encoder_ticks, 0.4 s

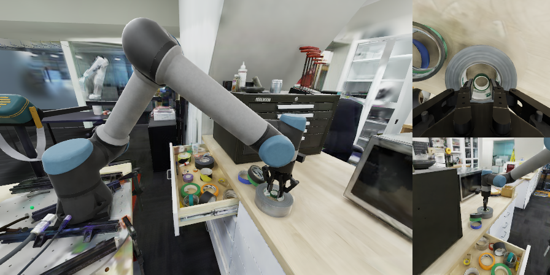R joints -213 -52 86 -124 -90 -44, 651 -256 69, 0 1 -100, 19 -98 -1, 29. Camera 194 -533 462, 43 83 -36, 89 -45 2
-371,1461,3029,632,1027,1552,29

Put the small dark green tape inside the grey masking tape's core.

-370,1474,3036,611,1026,1552,0
